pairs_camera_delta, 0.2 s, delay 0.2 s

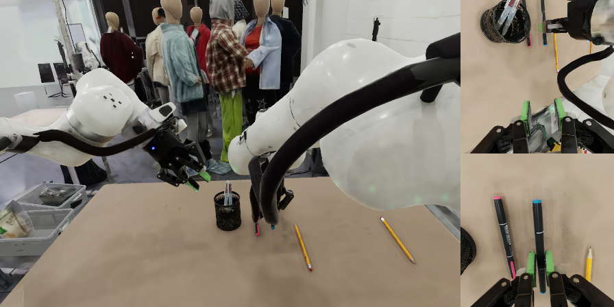R 129 193 842, 7 90 43, 100 -4 -7, 10. L -74 72 680, 67 69 29, 74 -59 -32, 31. Camera 579, -7 -90 -43

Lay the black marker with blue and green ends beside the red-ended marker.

R: position x=+2 y=+12 z=+8 rotation rx=+0.1 ry=-0.1 rz=+0.3 grip=-9 | L: position x=+0 y=+0 z=+0 grip=-1
